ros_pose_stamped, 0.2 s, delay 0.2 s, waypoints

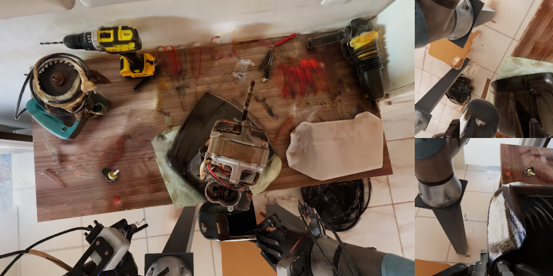R 196 59 187, -3 56 -83, 99 15 7, 7. L 214 280 291, 9 -48 -87, 86 47 -17, 87. Camera 389 170 745, 10 -1 -99, -3 -100 0
right_pose: {position: {x: 0.1961, y: 0.0593, z: 0.1868}, orientation: {x: -0.617, y: -0.731, z: -0.214, w: 0.199}}
right_gripper: {position: 0.0070}
left_pose: {position: {x: 0.2143, y: 0.2804, z: 0.2906}, orientation: {x: 0.475, y: 0.844, z: -0.194, w: 0.160}}
left_gripper: {position: 0.0874}

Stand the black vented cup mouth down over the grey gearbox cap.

right_pose: {position: {x: 0.1740, y: 0.1584, z: 0.1584}, orientation: {x: -0.574, y: -0.663, z: -0.299, w: 0.376}}
right_gripper: {position: 0.0002}
left_pose: {position: {x: 0.2156, y: 0.2640, z: 0.2801}, orientation: {x: 0.558, y: 0.755, z: -0.248, w: 0.239}}
